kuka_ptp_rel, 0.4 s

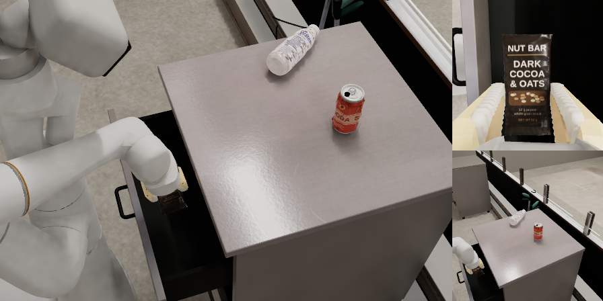R joints -15 -26 53 131 29 49 -64, 251 -44 -82, 17 25 -95, 99 -5 16, 56. Camera 111 -797 1018, 22 58 -78, 93 -36 0

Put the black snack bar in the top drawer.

PTP_REL {A1 0.53, A2 1.58, A3 1.83, A4 2.97, A5 0.02, A6 -4.58, A7 0.77}
GRIP(45.1)
